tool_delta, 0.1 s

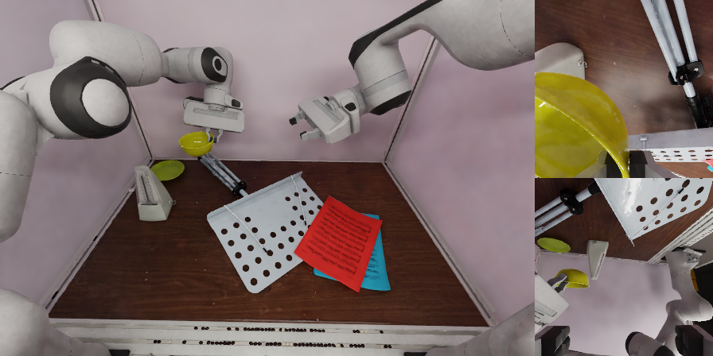R 90 293 573, -91 35 -23, 25 1 -97, 76. L -181 393 679, -12 82 -57, 94 27 19, 5. Camera 652, 1 64 77, 100 -1 0

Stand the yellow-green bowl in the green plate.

R500499500499499500502 L529465498519510529495
